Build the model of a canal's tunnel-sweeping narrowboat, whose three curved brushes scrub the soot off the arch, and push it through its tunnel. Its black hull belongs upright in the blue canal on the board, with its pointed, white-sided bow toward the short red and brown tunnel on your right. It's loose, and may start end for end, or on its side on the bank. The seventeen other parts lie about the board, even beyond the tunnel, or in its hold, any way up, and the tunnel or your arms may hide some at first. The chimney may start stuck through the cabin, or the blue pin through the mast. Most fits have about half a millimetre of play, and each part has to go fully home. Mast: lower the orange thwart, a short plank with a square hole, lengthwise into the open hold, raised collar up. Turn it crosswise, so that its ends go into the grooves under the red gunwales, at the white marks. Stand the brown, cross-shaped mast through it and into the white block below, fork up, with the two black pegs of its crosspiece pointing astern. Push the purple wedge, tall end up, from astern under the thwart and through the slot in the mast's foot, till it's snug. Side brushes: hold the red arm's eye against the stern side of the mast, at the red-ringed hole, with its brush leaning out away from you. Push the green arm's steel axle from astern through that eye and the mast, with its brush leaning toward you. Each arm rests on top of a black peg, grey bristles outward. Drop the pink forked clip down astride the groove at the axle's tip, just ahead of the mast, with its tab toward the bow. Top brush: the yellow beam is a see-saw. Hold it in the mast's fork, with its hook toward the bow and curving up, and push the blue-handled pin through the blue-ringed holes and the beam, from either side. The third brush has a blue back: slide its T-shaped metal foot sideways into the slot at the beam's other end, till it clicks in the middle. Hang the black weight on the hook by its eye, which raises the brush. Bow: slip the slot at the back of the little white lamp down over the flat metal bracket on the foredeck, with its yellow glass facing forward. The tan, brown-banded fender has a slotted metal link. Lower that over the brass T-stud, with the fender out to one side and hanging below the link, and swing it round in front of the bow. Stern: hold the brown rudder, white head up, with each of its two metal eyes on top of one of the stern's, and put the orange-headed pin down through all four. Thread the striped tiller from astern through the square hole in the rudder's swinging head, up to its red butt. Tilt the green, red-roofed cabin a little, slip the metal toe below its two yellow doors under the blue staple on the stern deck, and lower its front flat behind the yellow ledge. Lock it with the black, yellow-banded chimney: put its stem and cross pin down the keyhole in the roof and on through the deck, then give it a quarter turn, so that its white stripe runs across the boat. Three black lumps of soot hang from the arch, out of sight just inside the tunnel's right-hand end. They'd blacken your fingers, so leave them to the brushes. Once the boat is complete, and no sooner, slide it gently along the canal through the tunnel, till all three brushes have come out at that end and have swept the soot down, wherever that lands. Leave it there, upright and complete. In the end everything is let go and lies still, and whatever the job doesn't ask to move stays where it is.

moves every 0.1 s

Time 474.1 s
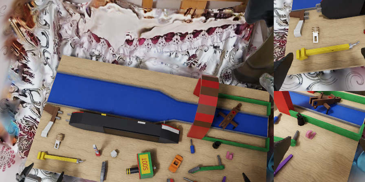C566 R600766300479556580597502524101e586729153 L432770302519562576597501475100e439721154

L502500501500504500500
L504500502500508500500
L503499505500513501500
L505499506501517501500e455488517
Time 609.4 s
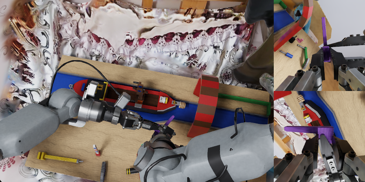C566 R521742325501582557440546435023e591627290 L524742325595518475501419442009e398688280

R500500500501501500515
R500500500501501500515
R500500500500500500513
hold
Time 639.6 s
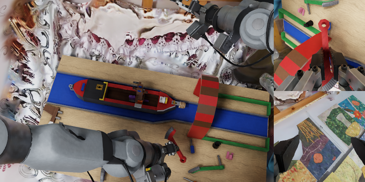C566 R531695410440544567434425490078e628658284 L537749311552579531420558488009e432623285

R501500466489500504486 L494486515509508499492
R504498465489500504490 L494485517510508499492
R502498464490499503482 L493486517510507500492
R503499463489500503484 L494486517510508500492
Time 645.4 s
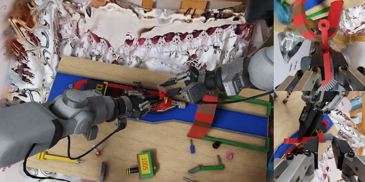C566 R521711344424563515461436566022e641659269 L524723341579549537445529578009e415622270

R499500500500500500479
R500499500500500500479
R500499500500500501479
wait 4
L500500500500500500516
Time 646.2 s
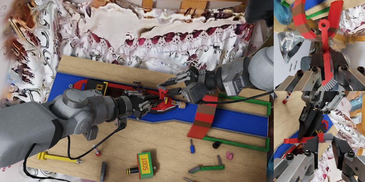C566 R521711344423562515461436566022e641659269 L524723341579549537445529578010e415622270

L500500500500500500516
L500500500500500500514
L500500500500500500505
hold
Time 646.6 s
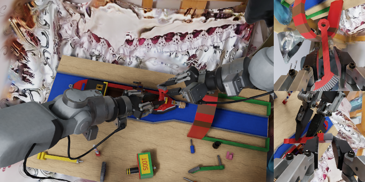C566 R521711344423562515461436566022e641659269 L524723341579549537445529578024e414622269

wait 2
L497498498
L493496497
L487494494
L484492493
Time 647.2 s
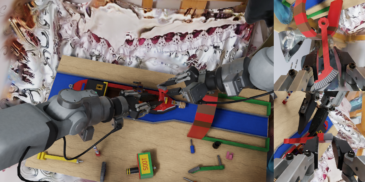C566 R521711344423562515461436566022e641659269 L521720340579549537445529578024e412622266

L486492494
L488494495
L493498496
L497500498
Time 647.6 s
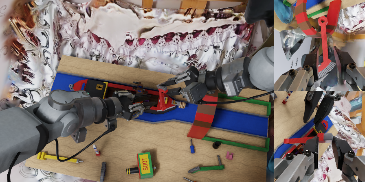C566 R521711344423562515461436566022e641659269 L518718338579549538445529578024e409621261

L499502498
L499502499
L499502499
L499502499
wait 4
R492502504497503501490 L496497498499499500500
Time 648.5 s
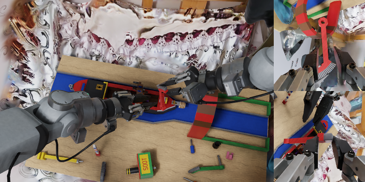C566 R520711345423562516462436567022e641659270 L517718338579549537445529578024e409621260

R484503508494507502490 L491493496498499499500
R477509514492509502490 L490492497495496496500
R475512519491510501490 L491494499491493495500
R476514520491509501490 L493496498490493495500
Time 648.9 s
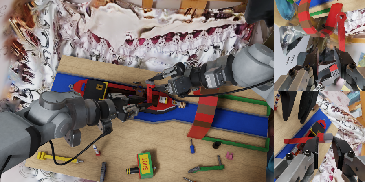C566 R511713350424562518473443578022e635659277 L514716337579549538442540571024e405622256

R479515522492509500490 L493496500492494495500
R480518524493510499490 L491497500492494495500
R479519525493510499490 L490497501491494495500
R487514516495506499490 L494497501494496497500
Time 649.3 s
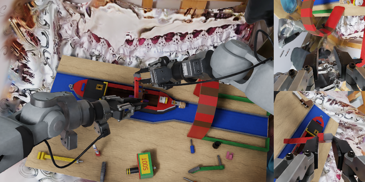C566 R502720359427564522483451586022e627659286 L511715336579548538440552561024e402624253

R490515518496506499490 L493498503495495497500
R488519523495509498490 L491498503492494496500
R483524525493509497490 L489499503491493495500
R489516517496506498490 L492498504495496496500e491508495
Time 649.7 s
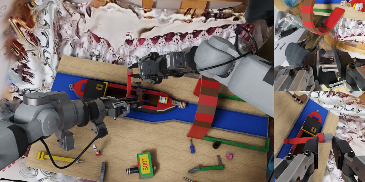C566 R496726367431568525491458590022e619661292 L508714336579547539439561550024e400626251

R494518519496508498490 L491499503494496497500e491508495
R495524522495510497490 L489499504492494496500
R491529523494510496490 L488498506492493495500
R495519516496507497490 L491499505495495497500
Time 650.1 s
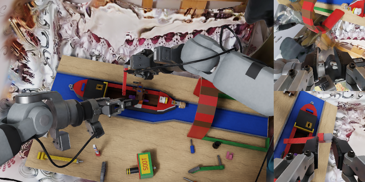C566 R493735374437572528500463593022e612663297 L504714337579546540440570539024e397629249

R501521515496508496490 L490500505494495497510
R507528517495511494490 L487500505491493495510
R505530515495510494490 L485500506491493495507
R513528510495511494490 L483501507490492495510
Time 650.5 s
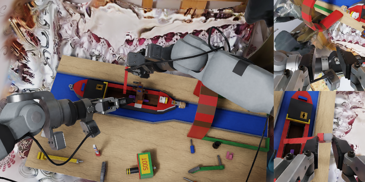C566 R495745381446578532511469594022e606665301 L500714338579546541442578524035e395630247

R521528507495512493490 L481501509488491494509
R517522502497508495490e494491501 L485501507492493496507
R511515499498504498490e496487500 L483502508491493495511e493509495
R513511499500502497490 L480502509487491493509e492510494
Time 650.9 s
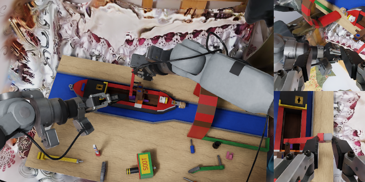C566 R501752382454582534519471594022e604664301 L493715340579545542448585505047e394632245

R509508499 L475504513486489493515
R503504498 L475504512486489493511
Re495489500 L474505512486489493516
Re494486500 L473505513486490493511e493510497
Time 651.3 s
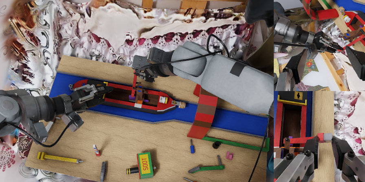C566 R502754382455582535520471594022e604662301 L484717344578546544459589479064e392634244

R502500501 L473506513486490493517e491513497
L473505514487489492512
L473507513486489493517
Re494488500 L472509513485490493512
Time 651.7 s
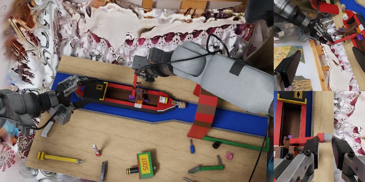C566 R503754381455583534519471594022e604661301 L474718349577545546476587456083e391637244

Re493486500 L473509513486490493512e491516499
R502499502 L472510514486489494506e487523495
L475506514486489492500
L475504514486490492500
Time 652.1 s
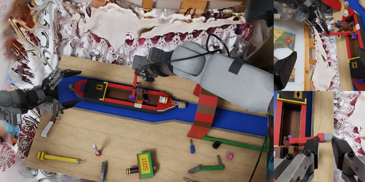C566 R503754382456583535519471594022e602658301 L464721353576545547494577437091e388641244

L473509513485490493500e495512502
Re494490500 L473511513485490494500e490520498
Re494489500 L475506514487490492500
L476505514487490493500
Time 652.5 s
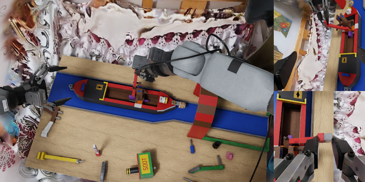C566 R503754382456583535519471594022e601656301 L454724358574546548512561422091e387646245

L475508512485490494500e493517499
L476508512485490494500e490524496
L478503513487489491500
L479503513487490492500
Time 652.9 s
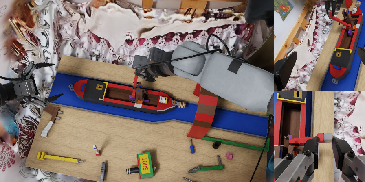C566 R503754382456583535519471594022e601655301 L445727362573548548530541414091e385651245

L479506511486490493500
Re495493500 L479506511485490493500e499508504
Re495493500 L482505509486490493500e498509503
L484503509488491493500
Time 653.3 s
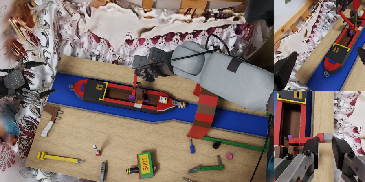C566 R503754382456583535519471594022e600654301 L437730365572550549546519413091e385653247

L489502506492494496500
L490502505493495497500
L493500504493495496500
L493501504493496497500
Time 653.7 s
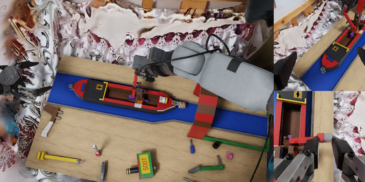C566 R503754382456583535519471594022e600654301 L434731367571551548553506416091e385654248

L494501503494496497500
L495500503496497498500
L495500503496497498500
L494501503494496497500
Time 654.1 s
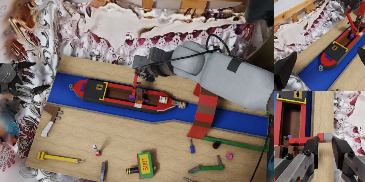C566 R503754382455583535519471594022e600654300 L432731368571552548558498418091e385653249

L495500503494496497500
L498500502497498499500
hold
Le499504499
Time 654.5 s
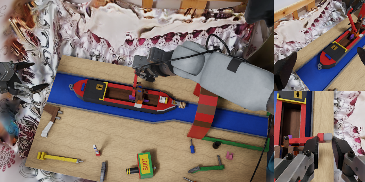C566 R503754382455583535519471594022e600653300 L431731368570553548560494420091e385653250

Le499504499
L500498501
hold
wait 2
L507503496500502500500
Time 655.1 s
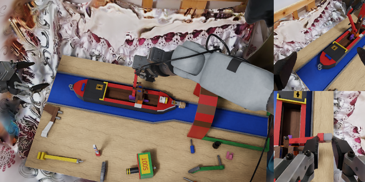C566 R503754382455583535519471594022e600653300 L431731368570553548559494420091e385654249

L514505492499503500500
L525509486499504501500
L530511483499504501500
L532510481498505500500
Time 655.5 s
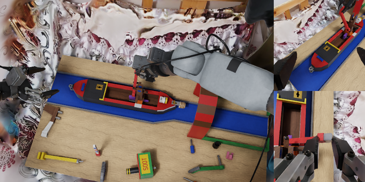C566 R503754382455583535519471594022e600653300 L440735363572554544555493417091e385654249

L531511480498505500500e495508493
L532510481499504501500e495510492
L534509481500504500500
L535508480499504500484
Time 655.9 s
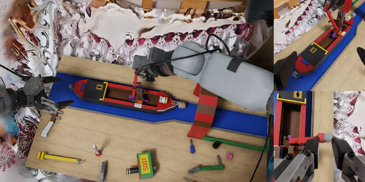C566 R503754382455583535519471594022e600653300 L452739356573556539551493414089e384656247

L534509480499504500484
L533510479499504500488e498507498
L520507486e497508498
L521506487499502500487
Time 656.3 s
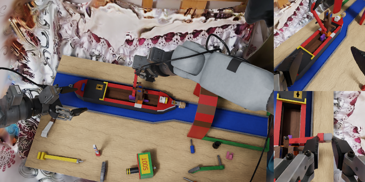C566 R503754382455583535519471594022e600653300 L462743350574556536548492413074e383658246

L526508486499503501487
L534511479499505500490
L522507486e499505501
L521508485499502500486e498507500
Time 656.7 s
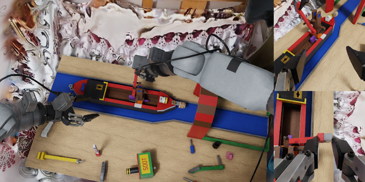C566 R503754382455583535519471594022e600653300 L472746345575557532545492411061e384658248

L526508485499502500487
L534510479499504500491
L522506487
L521506486499503500486e501504505
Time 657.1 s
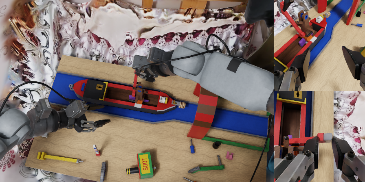C566 R503754382455583535519471594022e600653300 L481749340576558529542491410049e384658251

L526509485499503501486e502504508
L533510479499504500490
L522506485
L521507486499502500488
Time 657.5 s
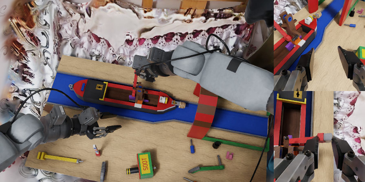C566 R503754382455583535519471594022e600653300 L491753335577558527539490408036e386659255

L526509485500502501488
L534511478499504501491
L522506485499503500500e503505510
L521506485499503500500e503507509
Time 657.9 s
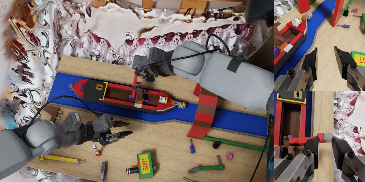C566 R503754382455583535519471594022e600653300 L500756329577560524536490407026e388659261

L526509485499503500500
L533511478499504500500
L520507486
L521507485499503500500
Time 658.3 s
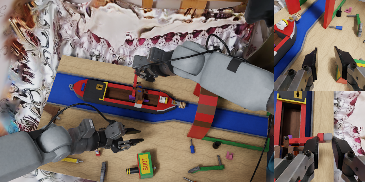C566 R503754382455583535519471594022e600653300 L510760324577560521533490406026e391660267

L526509485499503501500
L533510479499504501500e512511522
L521506486e505512511
L521506486499503499500
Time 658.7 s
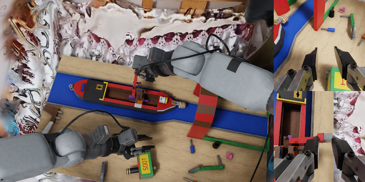C566 R503754382455583535519471594022e600653300 L519763319577561518530489405026e395662274

L527510485499503500500
L532512481498504501500
L521506486499503500500
L520507488500503500500e509513512
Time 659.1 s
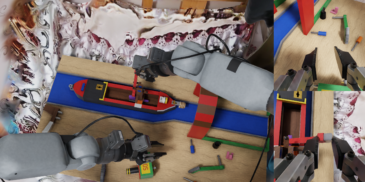C566 R503754382455583535519471594022e600653300 L529767314577562514527488404026e402665283

L526511486499503500500e514517517
L533512481498504500500
L520507489
L519508490500503501500
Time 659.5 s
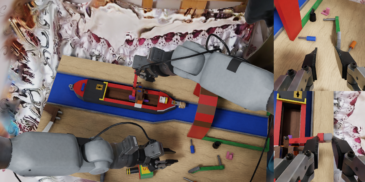C566 R503754382455583535519471594022e600653300 L539771309578562510523487403026e408670290

L525512489500503501500
L531513484499505501500e522520519
L519508490499503500500e512516510
L517506494499502500500
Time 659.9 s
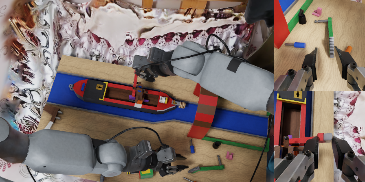C566 R503754382455583535519471594022e600653300 L548775304577563506518486403026e415675296

L517508495499503501500
L518508494499504500500
L513507496e510511506
L511506496500502500500e507510504
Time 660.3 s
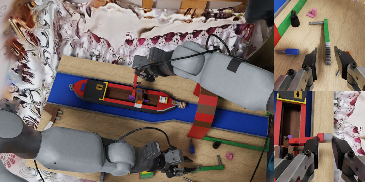C566 R503754382455583535519471594022e600653300 L554778302577564502515485402026e420678300

L508504497
L507503499500501500500
L506503499499501501500
L506504499
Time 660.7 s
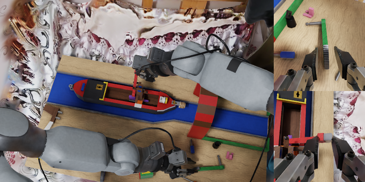C566 R503754382455583535519471594022e600653300 L556780302577564500513485402026e422680301

L506503500500502500500
L506504499
L505502500
L503501500
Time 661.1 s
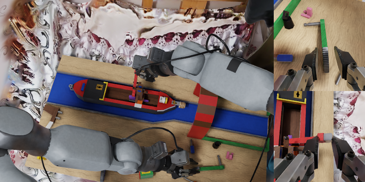C566 R503754382455583535519471594022e600653300 L558781301576564499512484402026e424681302

hold
hold
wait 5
L504502500500500500495
L508505500500500500495
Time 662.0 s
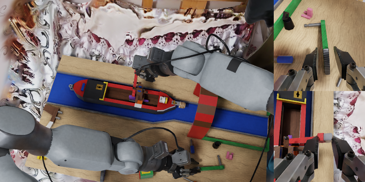C566 R503754382455583535519471594022e600653300 L559781302577564499512485402024e426681303

L510507499
L509507500
L507506500
L506505500
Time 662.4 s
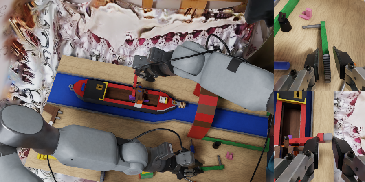C566 R503754382455583535519471594022e600653300 L563784301577564499511485402022e429684304

L504504500
L504503500
L504504500
L505504500
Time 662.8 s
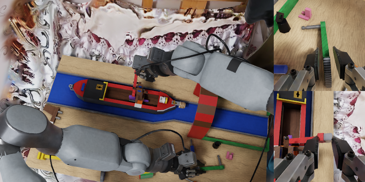C566 R503754382455583535519471594022e600653300 L564785301577564499511485402022e431685305

L504504500
L503502500500500500478
L501501500500500500478
L500500500500500500488
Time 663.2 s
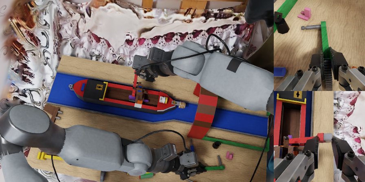C566 R503754382455583535519471594022e600653300 L565786301577564499511485402010e432686305

L500500500500500500491
L500500500500500500491
L500500500500500501491
hold
Le497503498
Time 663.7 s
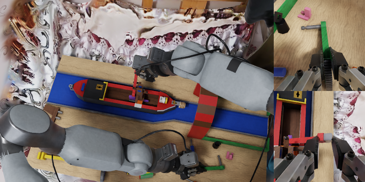C566 R503754382455583535519471594022e600653300 L565786302576565499511485402010e432686305

Le496504498
hold
hold
hold
hold
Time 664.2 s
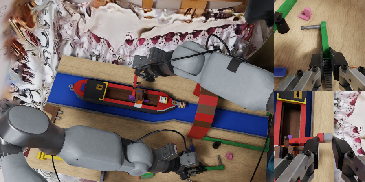C566 R503754382455583535519471594022e600653300 L565786301576565499512485402010e431687305

hold
hold
hold
L500493500
L500486500
